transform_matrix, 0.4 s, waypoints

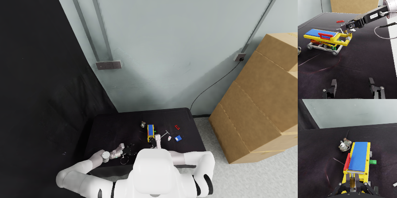R 413 -18 107, 89 26 -38, 20 -96 -17, 11. L 341 153 60, 31 -89 -34, -95 -33 1, 70. Camera -58 14 1181, 67 -3 -74, -7 -100 -3
right matrix: 0.407 0.203 0.891 0.413 -0.077 -0.964 0.255 -0.018 0.910 -0.173 -0.376 0.107; gripper: 0.011
left matrix: 0.117 -0.945 0.305 0.341 -0.323 -0.327 -0.888 0.153 0.939 0.006 -0.344 0.060; gripper: 0.070

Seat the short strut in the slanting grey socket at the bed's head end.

right matrix: 0.406 0.204 0.891 0.411 -0.079 -0.963 0.256 -0.018 0.911 -0.174 -0.375 0.104; gripper: 0.000
left matrix: 0.118 -0.944 0.307 0.341 -0.322 -0.329 -0.888 0.153 0.939 0.005 -0.343 0.060; gripper: 0.071
